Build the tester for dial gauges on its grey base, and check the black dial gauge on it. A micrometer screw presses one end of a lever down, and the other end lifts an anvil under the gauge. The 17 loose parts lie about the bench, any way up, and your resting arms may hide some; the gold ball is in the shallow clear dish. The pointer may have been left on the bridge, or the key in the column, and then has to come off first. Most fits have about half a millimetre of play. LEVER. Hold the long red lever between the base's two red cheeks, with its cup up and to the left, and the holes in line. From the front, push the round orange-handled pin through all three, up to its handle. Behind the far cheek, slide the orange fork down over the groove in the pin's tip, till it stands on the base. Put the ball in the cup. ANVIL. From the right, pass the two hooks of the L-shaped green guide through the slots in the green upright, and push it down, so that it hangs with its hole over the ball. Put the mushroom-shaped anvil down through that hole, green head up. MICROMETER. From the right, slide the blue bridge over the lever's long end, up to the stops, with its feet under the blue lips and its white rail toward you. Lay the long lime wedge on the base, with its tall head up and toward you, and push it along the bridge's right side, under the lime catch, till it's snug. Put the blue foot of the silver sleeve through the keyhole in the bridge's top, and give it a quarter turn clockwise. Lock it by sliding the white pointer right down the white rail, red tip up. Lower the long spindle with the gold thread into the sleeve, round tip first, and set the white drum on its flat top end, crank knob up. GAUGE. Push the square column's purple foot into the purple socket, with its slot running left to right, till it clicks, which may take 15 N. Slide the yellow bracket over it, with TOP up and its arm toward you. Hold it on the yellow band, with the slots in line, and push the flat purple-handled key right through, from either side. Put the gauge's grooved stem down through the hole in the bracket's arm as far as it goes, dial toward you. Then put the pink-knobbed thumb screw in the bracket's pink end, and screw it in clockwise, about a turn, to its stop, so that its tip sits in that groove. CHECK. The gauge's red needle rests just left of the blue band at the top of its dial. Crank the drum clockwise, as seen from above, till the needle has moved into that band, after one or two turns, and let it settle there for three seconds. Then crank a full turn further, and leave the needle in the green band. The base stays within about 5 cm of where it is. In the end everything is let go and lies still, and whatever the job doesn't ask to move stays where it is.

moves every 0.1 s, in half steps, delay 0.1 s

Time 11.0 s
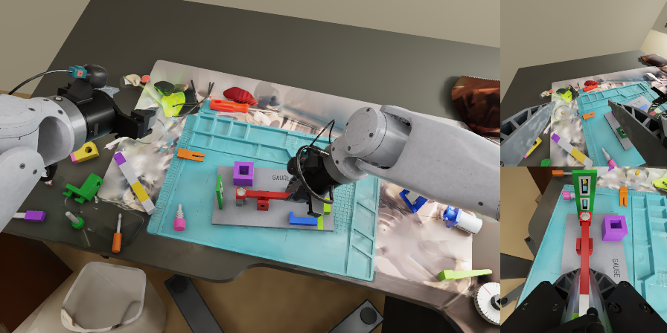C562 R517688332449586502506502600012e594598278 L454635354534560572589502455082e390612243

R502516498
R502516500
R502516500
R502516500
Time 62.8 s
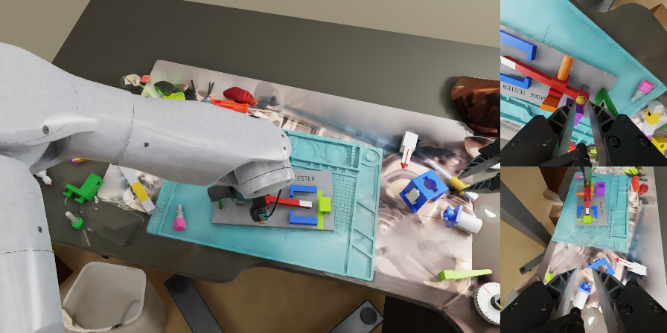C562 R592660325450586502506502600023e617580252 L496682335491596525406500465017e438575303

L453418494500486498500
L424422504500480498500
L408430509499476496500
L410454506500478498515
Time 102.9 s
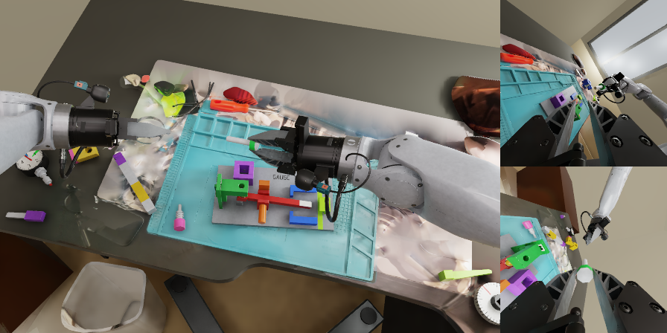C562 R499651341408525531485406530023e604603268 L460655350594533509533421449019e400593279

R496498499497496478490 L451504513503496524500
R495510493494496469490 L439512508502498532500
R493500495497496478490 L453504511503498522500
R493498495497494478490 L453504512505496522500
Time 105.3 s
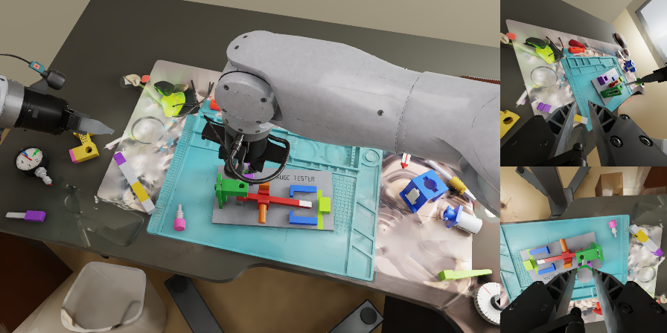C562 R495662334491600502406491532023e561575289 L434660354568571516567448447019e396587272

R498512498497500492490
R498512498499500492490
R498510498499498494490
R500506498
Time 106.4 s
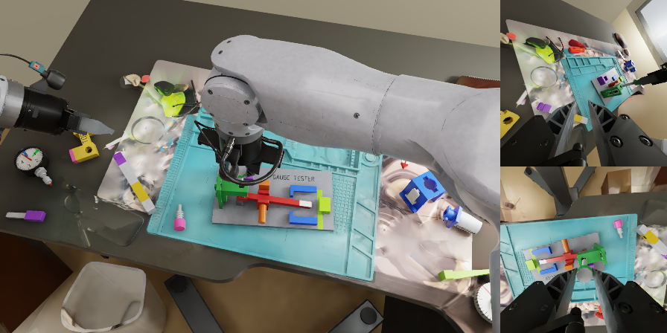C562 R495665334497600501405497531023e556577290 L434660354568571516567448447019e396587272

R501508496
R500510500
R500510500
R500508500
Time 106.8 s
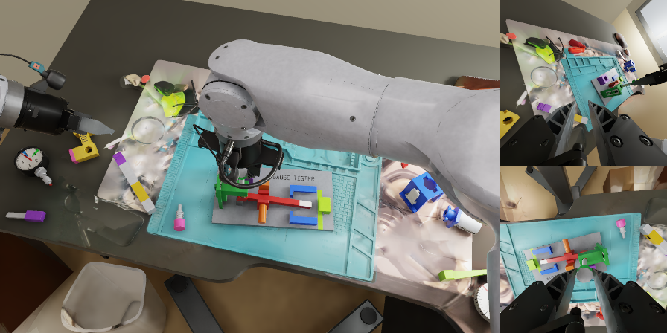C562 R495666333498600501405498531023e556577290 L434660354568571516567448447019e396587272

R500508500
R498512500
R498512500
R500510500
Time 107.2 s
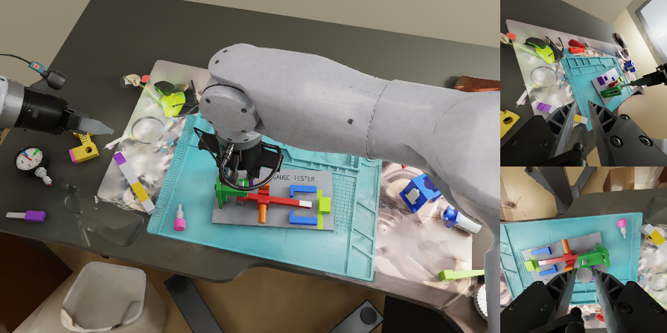C562 R495668333498600501405498531023e556578290 L434660354568571516567448447019e396587272

R500508502
R500510502
R500512500
R500510500
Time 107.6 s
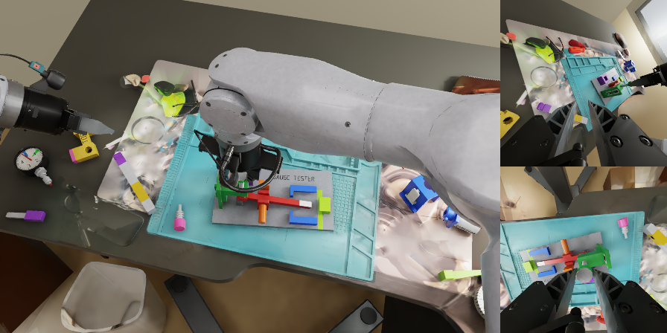C562 R495670333498600501405498531023e555579290 L434660354568571516567448447019e396587272

R500510500
R500510500
R500512500
R500510502
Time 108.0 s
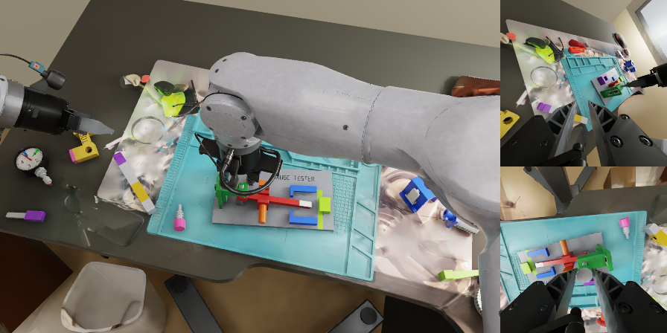C562 R495672333498600501405498531023e555580291 L434660354568571516567448447019e396587272

R500510502
R500510500
R500510500
R500508500
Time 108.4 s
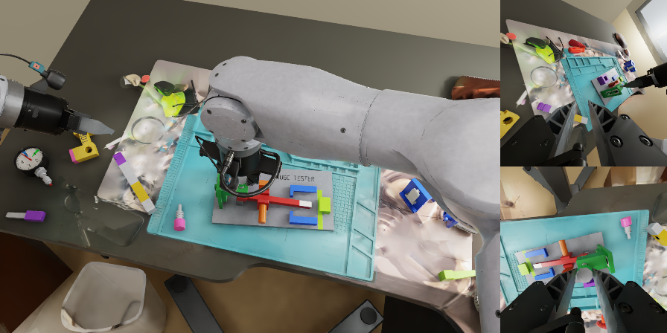C562 R495673333498600501405498531023e555581291 L434660354568571516567448447019e396587272

R500510500
R500512502
R500512502
R500508500
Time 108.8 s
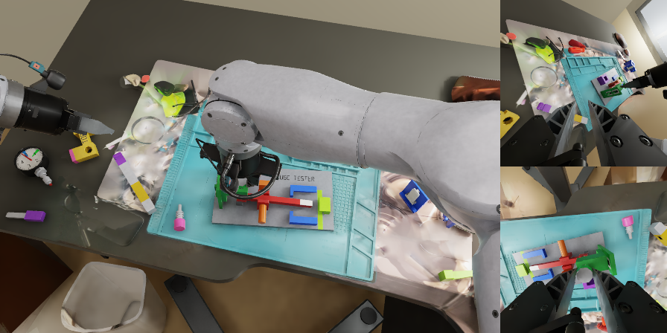C562 R495675333498600501405498531023e554582291 L434660354568571516567448447019e396587272

R500504500
hold
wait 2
R500502500502500500514
R500502500500500500512
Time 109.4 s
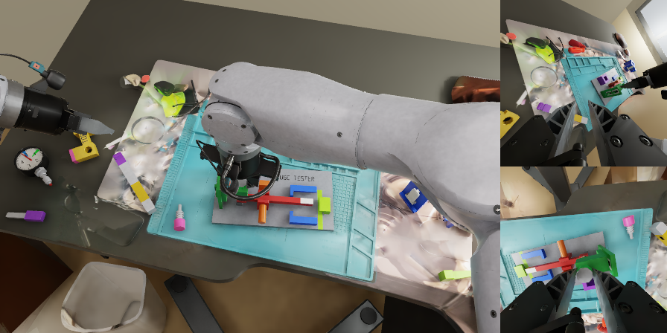C562 R495676334498600501405498531023e554582291 L434660354568571516567448447019e396587272

R500500500500500500510
hold
hold
hold
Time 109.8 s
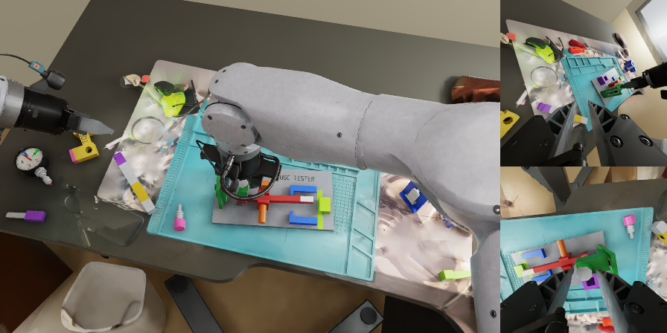C562 R495676333498600501405498531033e555581291 L434660354568571516567448447019e396587272

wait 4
R502476500
R502454498
R533442502506492501500
R567444503510486501500
R585460504512486500500
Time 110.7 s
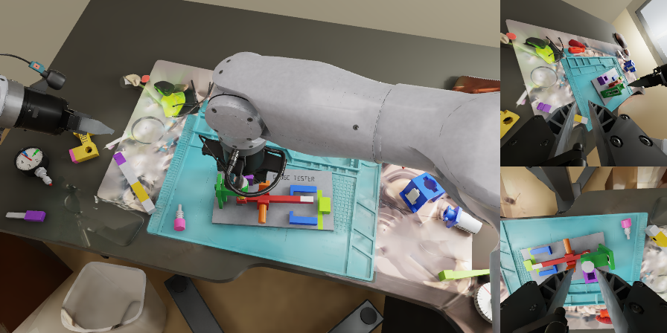C562 R501667333498600504403497525033e561576289 L434660354568571516567448447019e396587272

R581478505512486500500
R581488501510484499500
R555492501506490499500
R553494501506492501506
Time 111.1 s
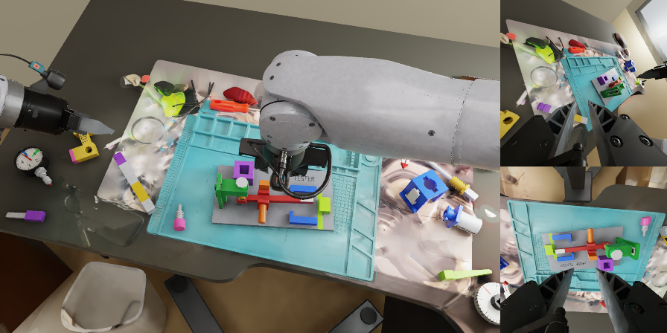C562 R515664333497599511401496516033e575570285 L434660354568571516567448447019e396587272

R563494499510488501506
R581494499512486500500
R552496499506492499500
R554502499506492499529
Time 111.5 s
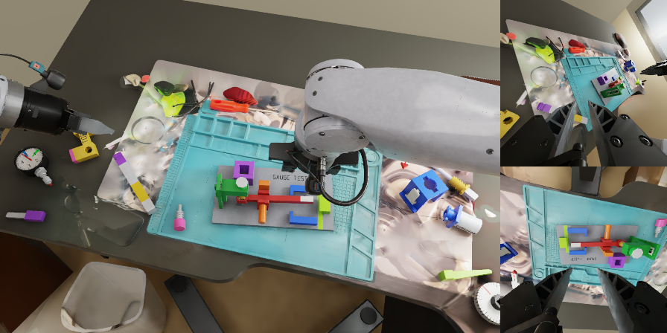C562 R526663333496598518400495507039e586568280 L434660354568571516567448447019e396587272

R563508501510486501529
R579512499510486501517
R552506497504494501500
R552506497504494501515
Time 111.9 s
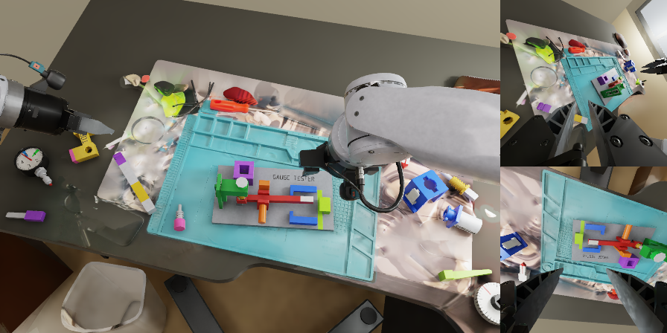C562 R538665334494597523400494497067e596568274 L434660354568571516567448447019e396587272

R563510499510486501515
R578514497510486499509
R552508497504494499500
R552508499506494501500
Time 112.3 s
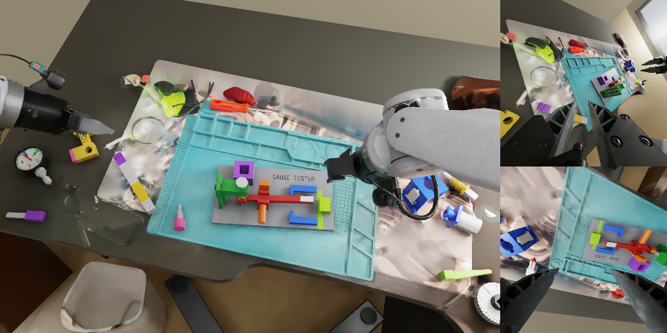C562 R549666334492596528401495488081e604570266 L434660354568571516567448447019e396587272

R563510499510486501500
R578516495508488501500
R552510497504494501500
R552514497506494501500
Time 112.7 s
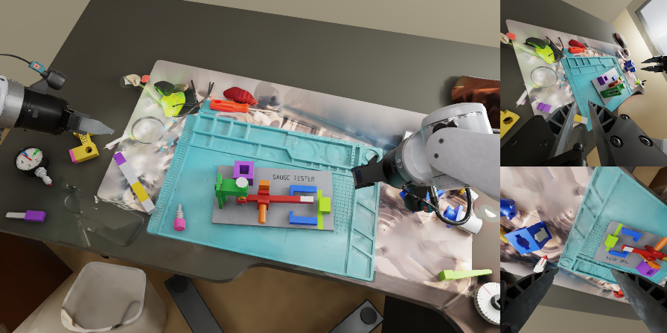C562 R561668334489594533402496479081e611573258 L434660354568571516567448447019e396587272

R561520500510488501500
R574530494508488501500
R552522495504494499500
R552524497504494499500
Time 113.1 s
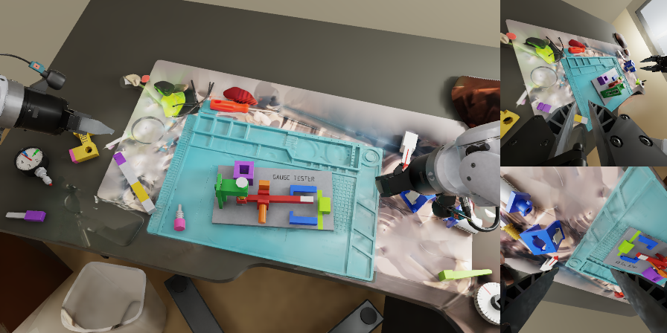C562 R572672334485591538405497470081e617576251 L434660354568571516567448447019e396587272

R559528500508488501500
R572534496508492501500
R552524495504496499500
R542520496504496499500
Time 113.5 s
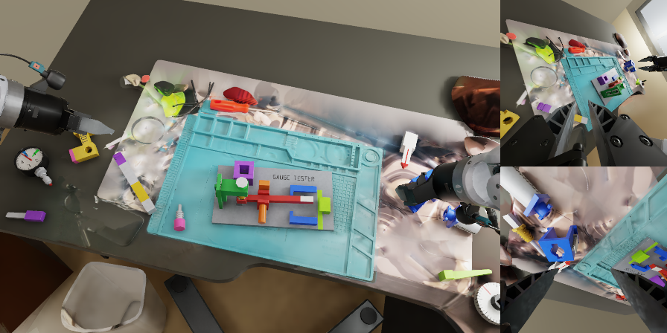C562 R582677334482589541407499462081e619579246 L434660354568571516567448447019e396587272

R538518501506494499500
R540520497504496499500
R532516498502496500500
R528512498
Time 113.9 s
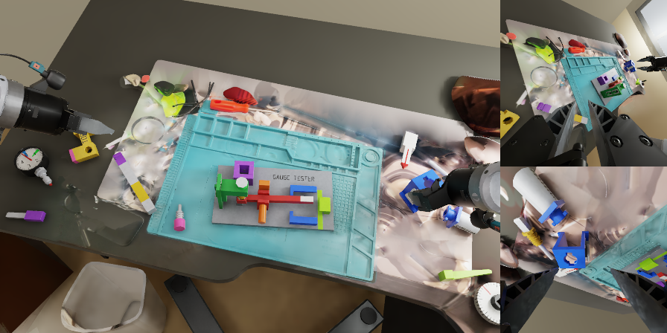C562 R588680334480588544410500457081e620580244 L434660354568571516567448447019e396587272

R522510499502498500500
R518508500
R516510498502498500500
R514508500
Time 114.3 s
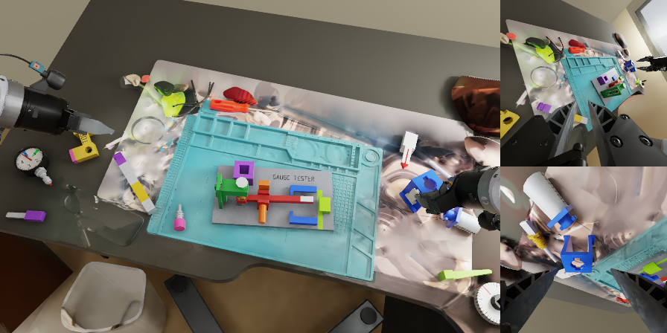C562 R591681334479587545410501455081e621581243 L434660354568571516567448447019e396587272

R514508498
R514506498500498500500
R514506498
R512506498
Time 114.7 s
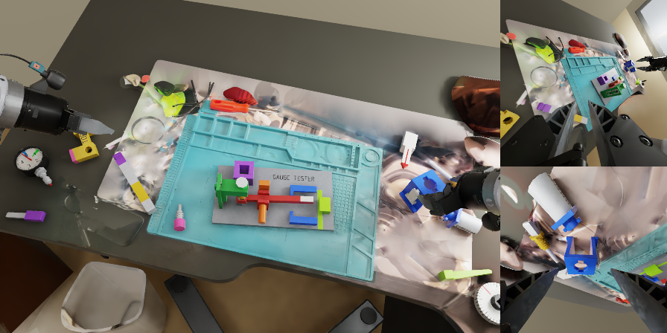C562 R592682334478587545411501454081e621581243 L434660354568571516567448447019e396587272

R506504499
R504502499
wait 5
R495516507
R492528513
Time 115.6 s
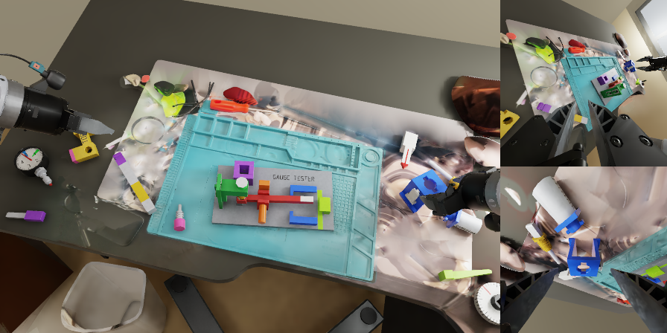C562 R593683334478587545411501455081e621581244 L434660354568571516567448447019e396587272

R488528514498500502500
R491518511
R493514509
R493512509
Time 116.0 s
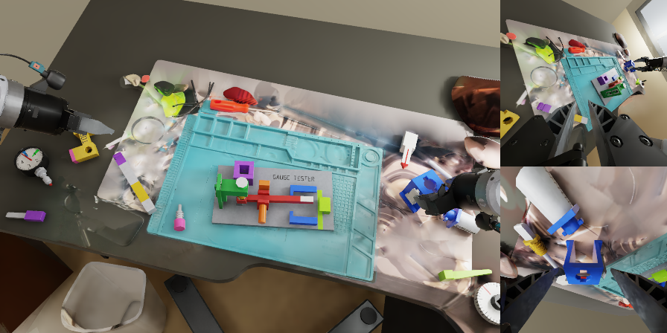C562 R592688336478587544411500455081e619583248 L434660354568571516567448447019e396587272

R493512509
R495510509
R495508509
R495508509
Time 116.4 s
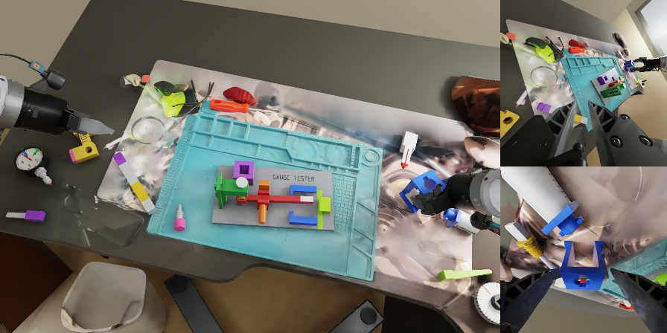C562 R592690337478587544411500455081e618584250 L434660354568571516567448447019e396587272

R495508507
R495506507
R495502505500500500460
R497498505502500500460
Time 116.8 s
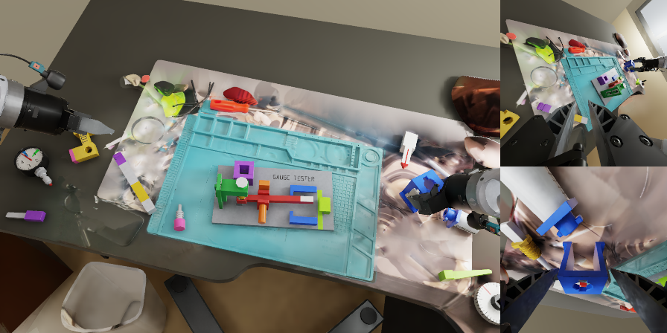C562 R591692338478587544411500455069e617584252 L434660354568571516567448447019e396587272

R497498505502500502460
R496498503500500502460
R498498502500500500460
R498498502500500500460
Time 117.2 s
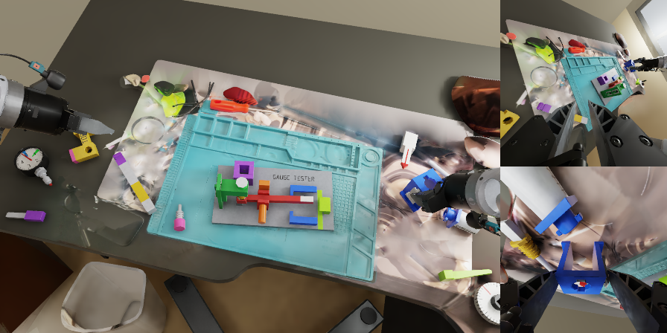C562 R591692338477587544411500455063e617584252 L434660354568571516567448447019e396587272

hold
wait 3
R492472499500496500490
R486444498500492498490
R465452497499478496490
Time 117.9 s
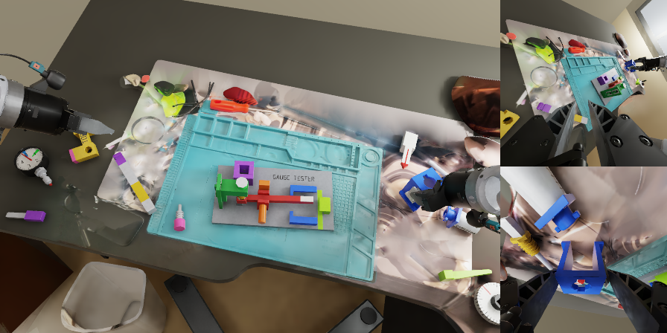C562 R589687338477587543412500452063e617582252 L434660354568571516567448447019e396587272

R444474492497466496490
R434492487493460495490
R434494487495460495490
R436494489497460496490
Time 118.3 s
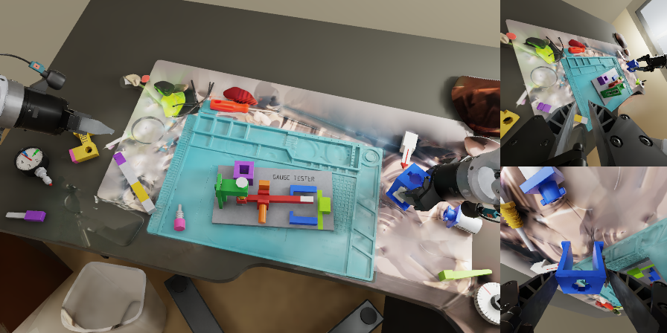C562 R577683336469589533427501431063e615578255 L434660354568571516567448447019e396587272

R436494487497460496490
R436494489498460498490
R434494489498458500490
R438496488500460500490
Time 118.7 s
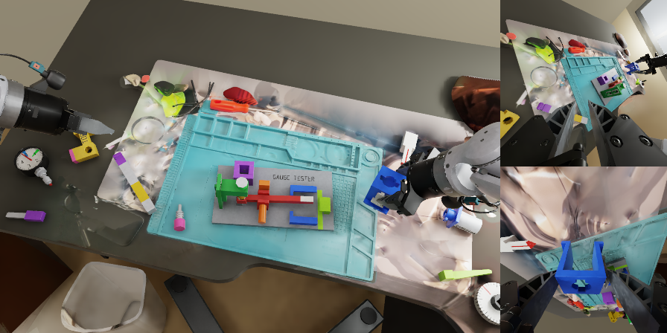C562 R563681333461589522451499413063e610575261 L434660354568571516567448447019e396587272

R438496488500460500490
R442496490500464502490
R451496493503470504490
R458498492503476504490
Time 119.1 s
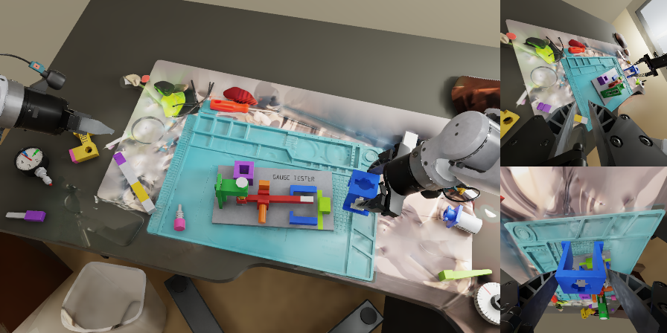C562 R551680331454588512474500403063e605574267 L434660354568571516567448447019e396587272

R479502495500486502490
R484506498500490500490
R484510498500488500490
R481512495500488502490
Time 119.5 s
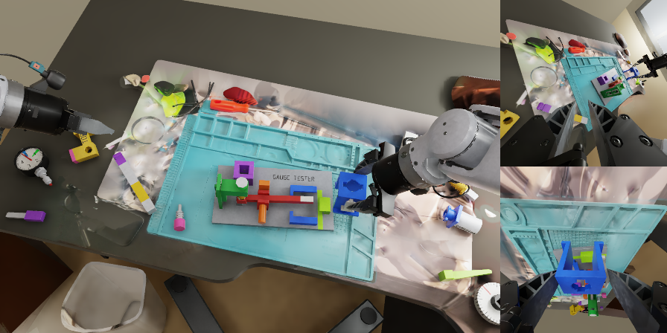C562 R547680330452588508484500401063e603574269 L434660354568571516567448447019e396587272

R485512496500492502490
R490510497500494500490
R492506499500494500490
R492506497500494500490
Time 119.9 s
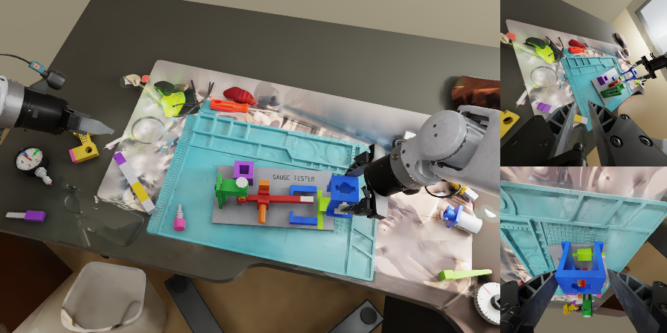C562 R544682330451587505489500401063e601575271 L434660354568571516567448447019e396587272

R492506497500494500490
R490506497500494500490
R494506499
R498504500
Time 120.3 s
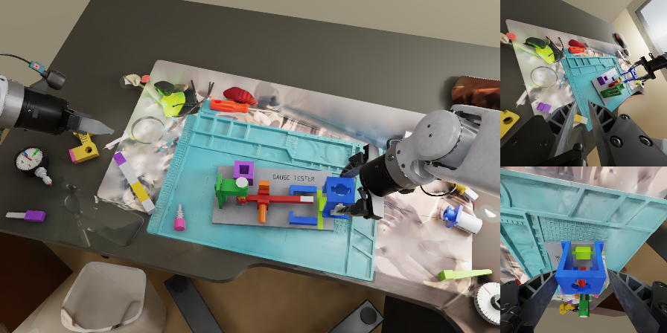C562 R542682329451587504492500400063e600576272 L434660354568571516567448447019e396587272

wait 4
R502504498
R500504498
R500508500
R500512500
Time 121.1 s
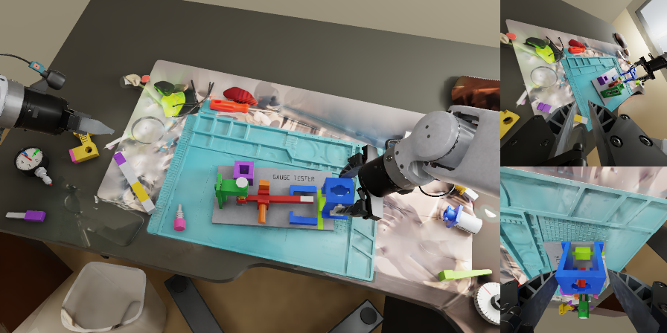C562 R542683329451587504492500400063e600576273 L434660354568571516567448447019e396587272

R502512500
R502510498
R502512500
R502512500
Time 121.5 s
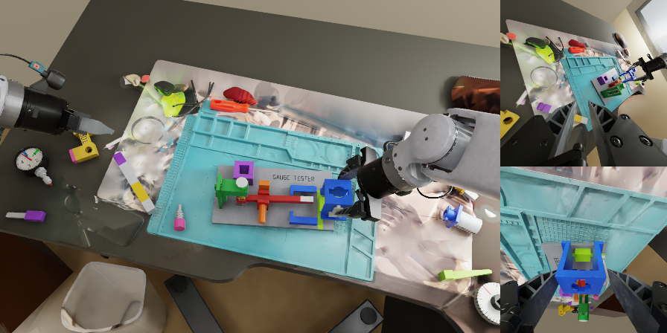C562 R542685330451587504492500400063e599577273 L434660354568571516567448447019e396587272

R502514500
R502512498
R502512498
R502512500
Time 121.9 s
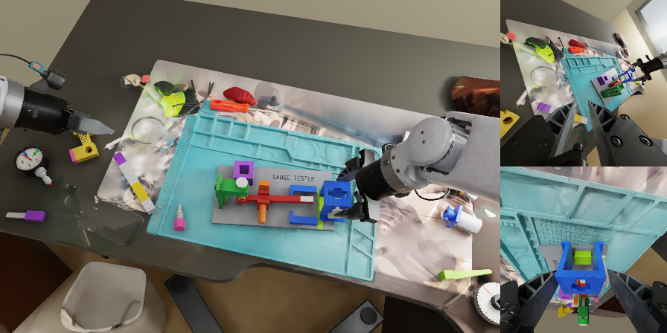C562 R542687329451587504492500400063e599579274 L434660354568571516567448447019e396587272

R502512500
R502512500
R502508498
R504504497
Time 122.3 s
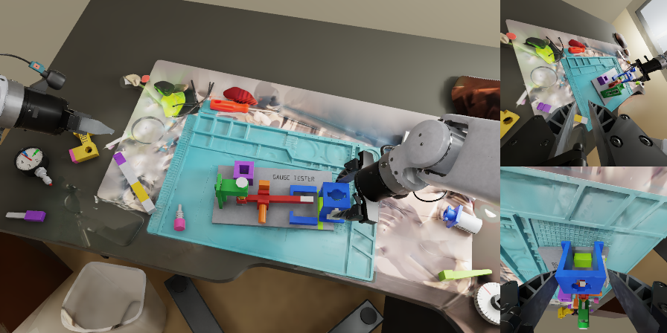C562 R542688330451587504492500400063e599579275 L434660354568571516567448447019e396587272

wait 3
R500500498
R496500499
R492500499
R488500500
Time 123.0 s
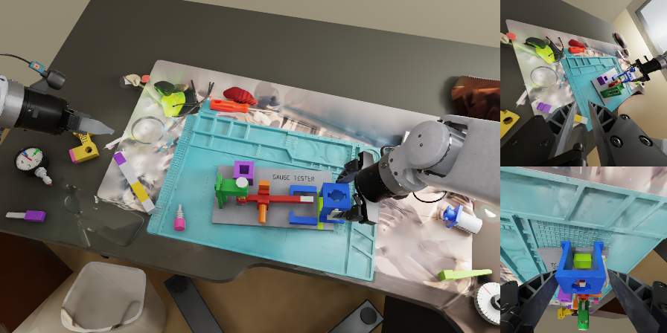C562 R542689330451587504492500400063e598579275 L434660354568571516567448447019e396587272

R500500500
R500500500
hold
hold
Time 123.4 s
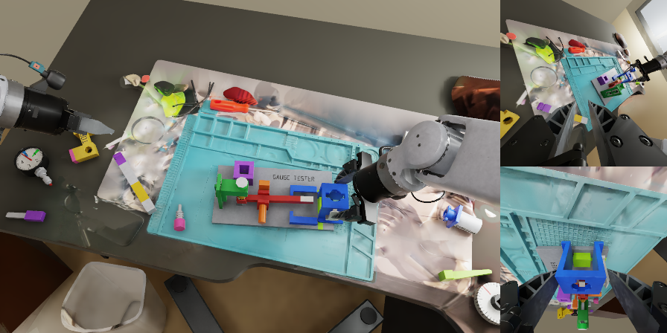C562 R541689329451587504492500400063e598579275 L434660354568571516567448447019e396587272

hold
R502500502
R505500503
R504500501
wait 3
R496500499
R492500499
R488500500
R500500500
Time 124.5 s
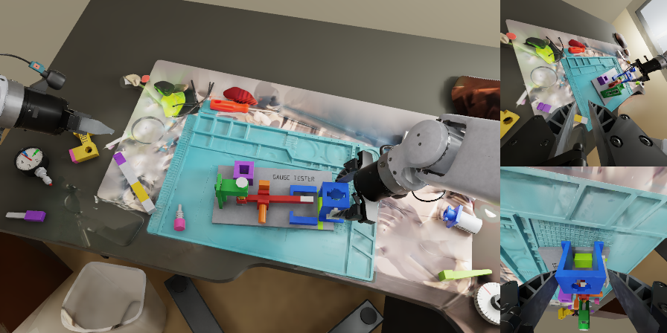C562 R541689330451587504492500400063e598579275 L434660354568571516567448447019e396587272

R500500500
hold
hold
hold
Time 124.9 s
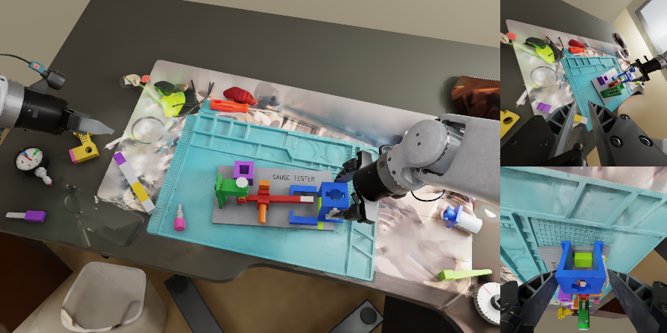C562 R541689330451587504492500400063e598579275 L434660354568571516567448447019e396587272

R502500500
R504500497
R504500497
R504500497
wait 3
R496500501
R492500501
R488500500
R488500500
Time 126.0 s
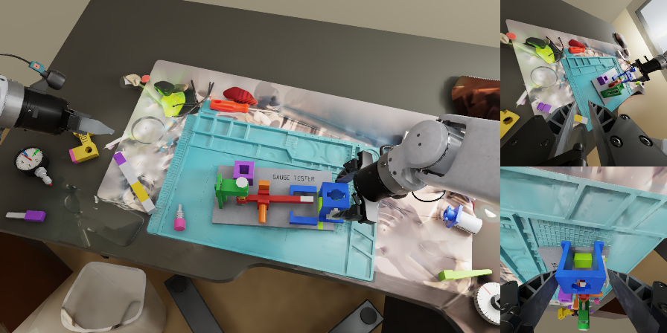C562 R541689330451587504492500400063e598579275 L434660354568571516567448447019e396587272

R488500500
R486500500
R484500500
R486500500
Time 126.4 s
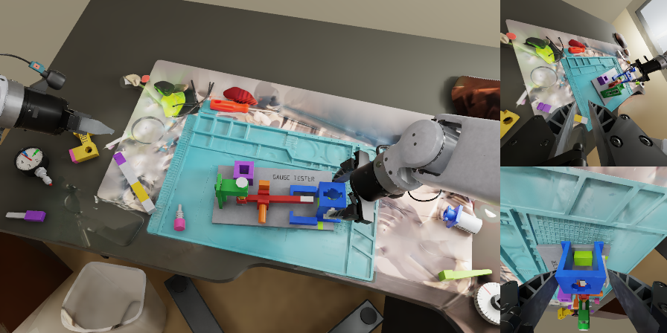C562 R539689330451587504492500400063e597579276 L434660354568571516567448447019e396587272

R500500500
R500500500
hold
hold
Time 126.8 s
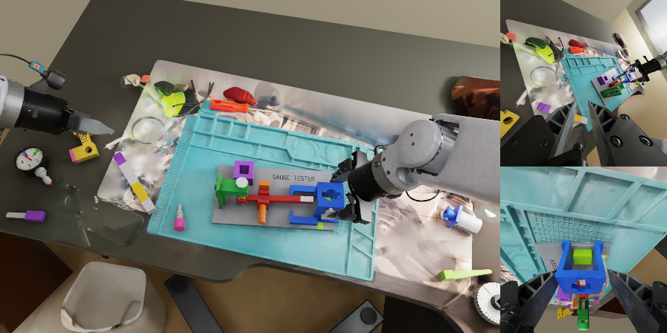C562 R539689330451587504492500400063e597579276 L434660354568571516567448447019e396587272

hold
R502500500
R504500499
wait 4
R498500500
R492500501
R488500502
R488500500
R500500500
hold
hold
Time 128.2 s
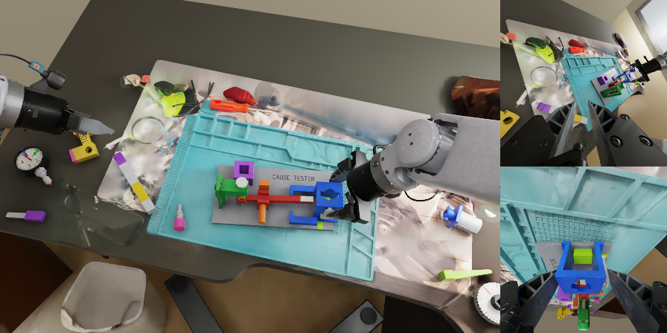C562 R538689330451587504492500400063e597579276 L434660354568571516567448447019e396587272

hold
hold
R502500500
R504500497
R504500497
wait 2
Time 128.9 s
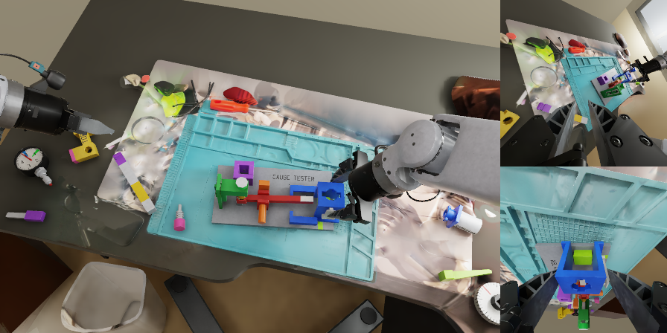C562 R539689330451587504492500400063e597579276 L434660354568571516567448447019e396587272

hold
R496500499
R490500499
R488500500
R500500500
R500500500
hold
